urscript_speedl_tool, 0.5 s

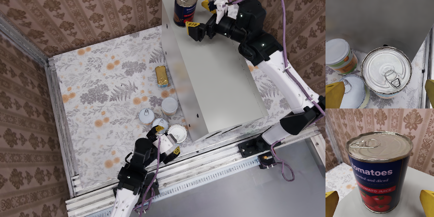R 114 597 475, -78 22 58, 60 1 80, 92. L 27 856 85, 65 53 54, 62 3 -78, 92. Camera 1006, 0 97 24, 100 0 0

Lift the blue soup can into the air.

speedl(in_tool([0.008, 0.003, -0.012, -0.02, 0.03, 0.00]), a=5) # right
rq_move(0) # right
speedl(in_tool([0.000, 0.001, 0.000, -0.01, 0.01, 0.00]), a=5) # left
rq_move(0) # left
